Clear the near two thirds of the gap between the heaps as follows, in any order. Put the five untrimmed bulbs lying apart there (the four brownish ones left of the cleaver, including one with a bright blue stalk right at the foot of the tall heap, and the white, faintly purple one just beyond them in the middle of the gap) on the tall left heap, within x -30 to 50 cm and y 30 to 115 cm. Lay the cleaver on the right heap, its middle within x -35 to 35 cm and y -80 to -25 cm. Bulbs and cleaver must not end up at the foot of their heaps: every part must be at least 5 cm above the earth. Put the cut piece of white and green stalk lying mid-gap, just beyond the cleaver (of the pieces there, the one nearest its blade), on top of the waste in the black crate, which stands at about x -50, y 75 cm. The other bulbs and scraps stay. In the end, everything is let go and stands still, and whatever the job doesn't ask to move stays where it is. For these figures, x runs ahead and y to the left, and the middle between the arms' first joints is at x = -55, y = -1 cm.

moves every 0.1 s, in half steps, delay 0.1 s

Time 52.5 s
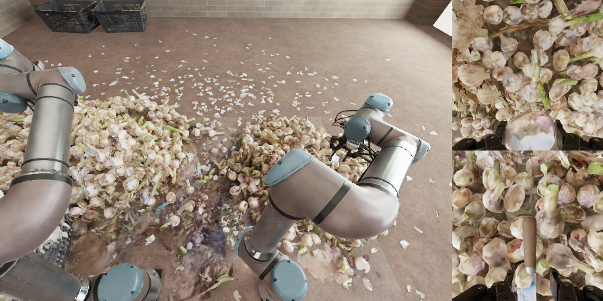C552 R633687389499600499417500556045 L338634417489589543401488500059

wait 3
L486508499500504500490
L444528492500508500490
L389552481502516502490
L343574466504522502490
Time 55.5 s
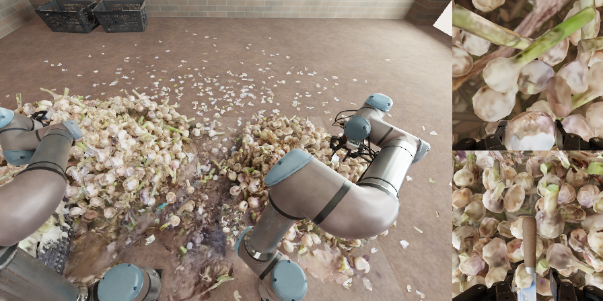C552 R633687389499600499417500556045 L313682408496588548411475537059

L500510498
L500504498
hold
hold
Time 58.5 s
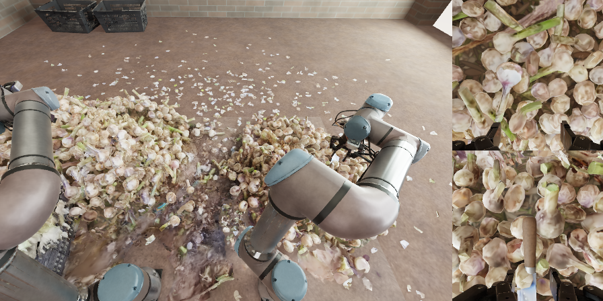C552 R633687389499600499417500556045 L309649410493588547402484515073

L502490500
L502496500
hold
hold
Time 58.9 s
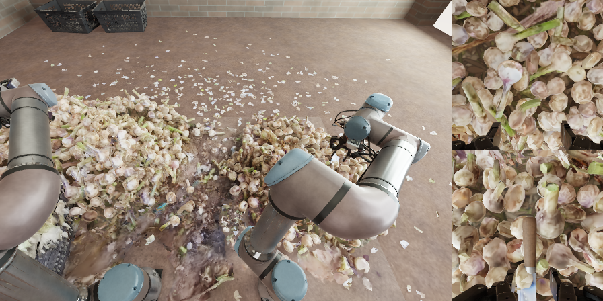C552 R633687389499600499417500556045 L309647410493588546402485513073

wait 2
L524496504
L590484509494498495500
L680468510489496491500
L774454497481494488500
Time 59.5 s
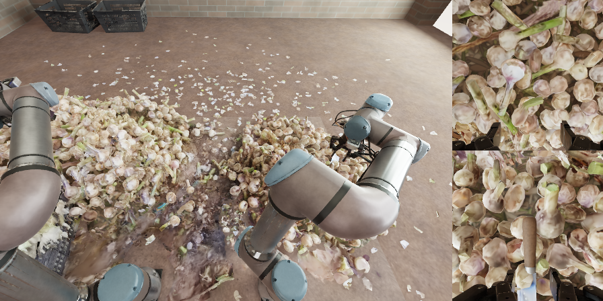C552 R633687389499600499417500556045 L313645411493589546402486513073

L738460494483496490500
L781456468479494492500
L706468468484496494500
L737466443482494496500
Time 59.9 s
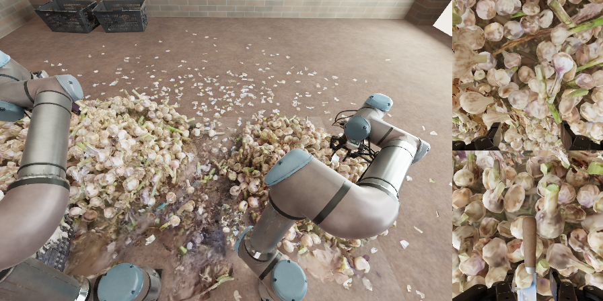C552 R633687389499600499417500556045 L343640410496592539401491512073

L743466420482492498500
L694474431486494499500
L679478422486494501500
L634484431490496501500
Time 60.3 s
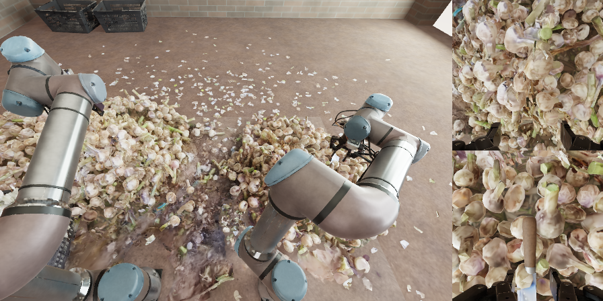C552 R633687389499600499417500556045 L370636403497594533401493510073

L592490449492498501500
L556496465
L530500481
L513502491
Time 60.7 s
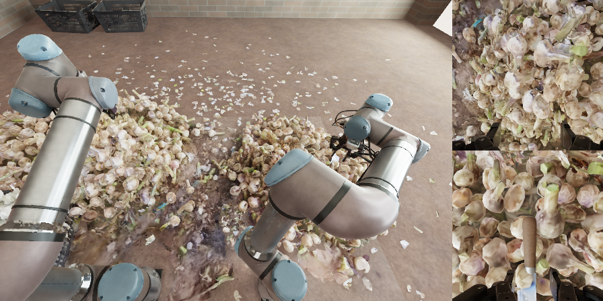C552 R633687389499600499417500556045 L383634397496595529401493509073

L506502497
hold
hold
hold
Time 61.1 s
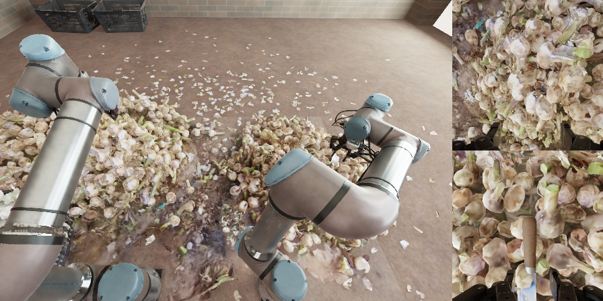C552 R633687389499600499417500556045 L385634396496596529401493509073

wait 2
L506510503500498500500
L527534513498496496500
L560572526495490493500
L601618538491486489500
L642668542487480487500
L679712536483474484500
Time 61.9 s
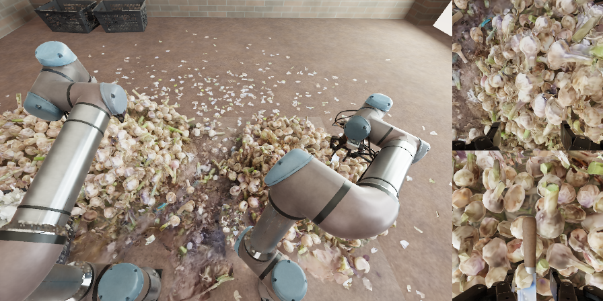C552 R633687389499600499417500556045 L391641398497596527400495506073

L648674525485480486500
L668698507483476486500
L682720484481472488500
L649678481485478490500
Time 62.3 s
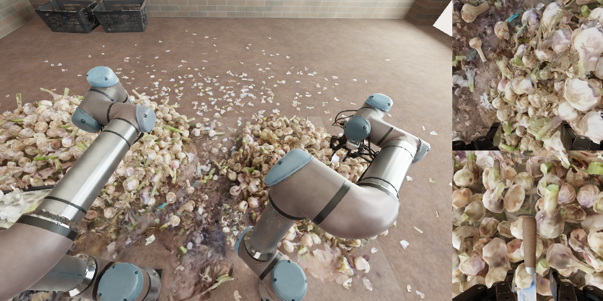C552 R633687389499600499417500556045 L410664402500598520400501496073

L663702458483474492500
L668716432481472494500
L633674441484478496500
L635688417482474498500
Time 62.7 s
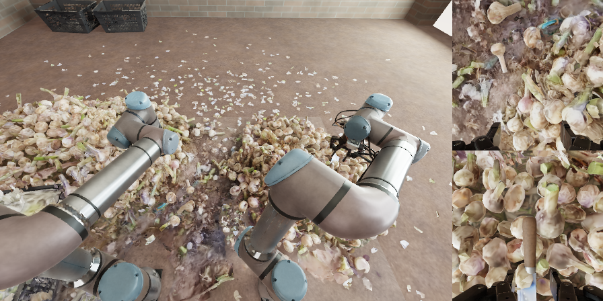C552 R633687389499600499417500556045 L430689398502599513401504485073

L627688400482474500500
L620690383482472500500
L607680378482472502500
L584652386484476502500
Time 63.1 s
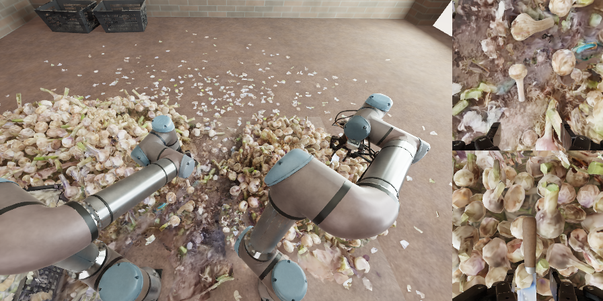C552 R633687389499600499417500556045 L446711387502600506403503474073

L559612409488482503500
L536572439492488503500
L522542464496494502500
L512522481
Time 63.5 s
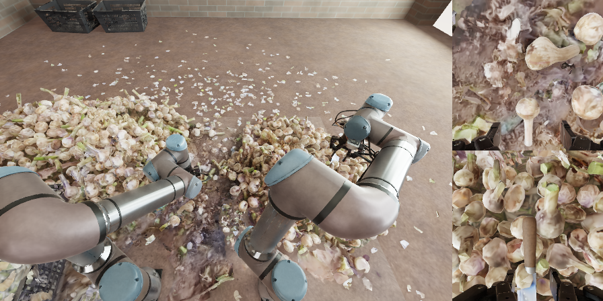C552 R633687389499600499417500556045 L454726375500600501406500466073

L507512493
L502506496
hold
hold
